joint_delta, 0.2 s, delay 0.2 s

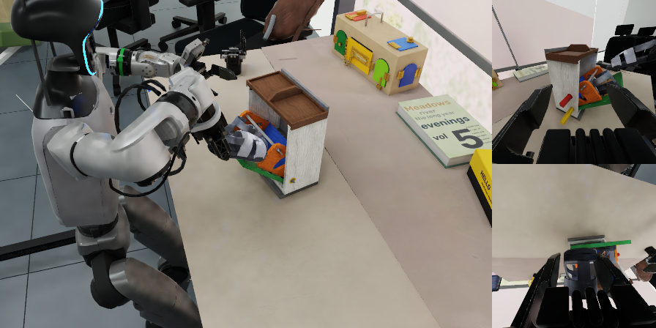R joints -122 -72 93 -15 1 -45 65, 254 -80 199, 30 14 -94, -23 97 7, 47. L joints 5 69 -1 -15 -67 -5 -31, 301 167 183, 72 -69 1, -69 -72 0, 79. Camera 159 -756 767, 16 73 -67, 98 -21 0

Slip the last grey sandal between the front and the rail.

R473626525624619466577455 L500500500500500500500501
